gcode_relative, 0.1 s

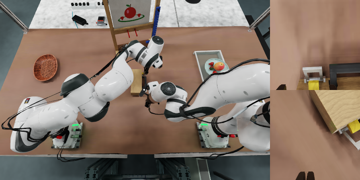R 182 -63 78, 12 20 -97, 87 -49 0, 5. L 442 -55 81, 4 13 -99, -99 10 -2, 56. Camera -58 18 928, 36 1 -93, 0 -100 -1

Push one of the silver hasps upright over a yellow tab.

T1 G91 G1 X0.0 Y0.0 Z0.0 A0.0 B0.0 C0.0 S5.9
T2 G91 G1 X-6.3 Y8.8 Z-0.2 A-4.0 B0.2 C0.4 S70.4
